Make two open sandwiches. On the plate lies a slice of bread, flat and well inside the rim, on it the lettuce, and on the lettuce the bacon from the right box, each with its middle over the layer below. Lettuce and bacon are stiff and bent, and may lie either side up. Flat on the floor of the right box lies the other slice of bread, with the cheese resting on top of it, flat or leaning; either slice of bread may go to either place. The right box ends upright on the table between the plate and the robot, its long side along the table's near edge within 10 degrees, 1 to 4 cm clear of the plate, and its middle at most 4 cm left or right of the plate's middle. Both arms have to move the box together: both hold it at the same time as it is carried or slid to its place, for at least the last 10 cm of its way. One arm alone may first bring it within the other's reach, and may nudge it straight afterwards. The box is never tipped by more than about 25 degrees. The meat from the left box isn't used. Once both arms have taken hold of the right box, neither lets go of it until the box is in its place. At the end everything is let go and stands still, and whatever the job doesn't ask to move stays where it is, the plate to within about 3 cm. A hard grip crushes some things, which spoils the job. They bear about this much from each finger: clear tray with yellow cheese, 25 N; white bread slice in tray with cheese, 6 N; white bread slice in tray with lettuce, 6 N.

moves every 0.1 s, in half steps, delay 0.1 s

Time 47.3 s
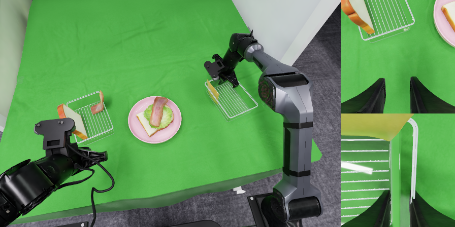C561 R555673380488599506456489589018 L445630286491585551599502514024

R500496502500500500494
R500496500500500500495
R500496502502500500507
R500496502
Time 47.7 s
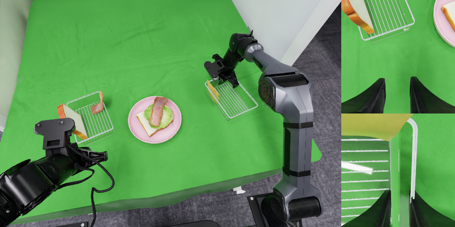C561 R555673380488599506456489589018 L445630286491585551599502514024

hold
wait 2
R500494484500516500500 L518508499
R503490466500532500500 L535514495498498500500
R504492454500544500500 L546518492
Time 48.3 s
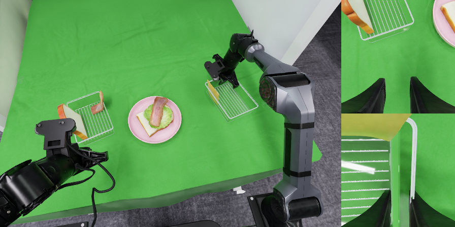C561 R555671378488599507461489592017 L447631286491585552599502514024

R503496450500550500500 L547520492496498499500
R505500448500550500500 L547518492
R505502446502550498500 L549516493
R506504444502550498500 L551512495500498500500
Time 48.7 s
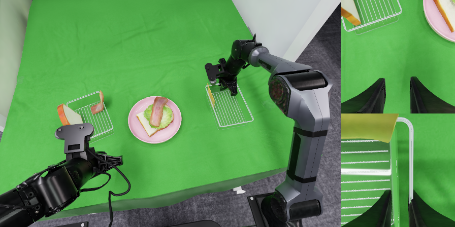C561 R556670369491599509488490599017 L455636284491587548599503514024

R506504444502550498500 L553510495
R504504442502550498500 L553510495500498500500
R505506438502550498500 L553510495
R505506436502550498500 L553510497498498498500
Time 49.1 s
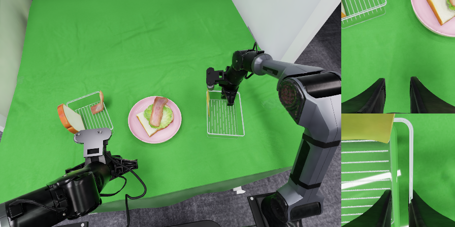C561 R557670358495599511515490598017 L463640283490588547599504514024

R505506434504548499500 L555510498
R505504432504548499500 L555512496500498498505
R504504430504548499500 L557512494500498498505
R502504428502548498500 L557512496500500498500
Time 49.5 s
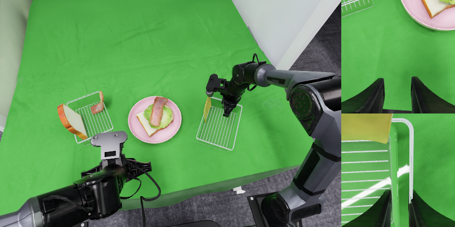C561 R558670346499599512542489590017 L471643281489588545599505515029

R500506425502548498500 L559510496
R501506421502548498500 L559512496501500496500
R499506419502548498500 L559512494
R497506417502548498500 L559512494499500496500
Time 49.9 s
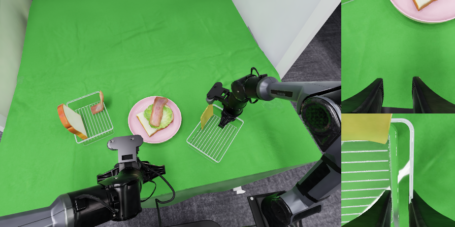C561 R558670332504599512565488575017 L479647280489589544599505515029

R497506417502546500500 L559512494
R496506415502546500500 L559512494
R494506414500546498500 L560512490499498496500
R492506414500546498500 L560514490
